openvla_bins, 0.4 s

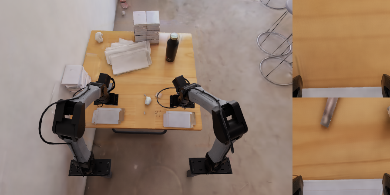R 199 42 1036, 1 29 96, 100 3 -2, 89. L -227 29 1063, 2 29 96, 100 3 -3, 89. Camera 986, -1 -47 -88

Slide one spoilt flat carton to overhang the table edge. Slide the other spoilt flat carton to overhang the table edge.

127 132 137 128 128 128 229 128 128 128 128 128 128 231
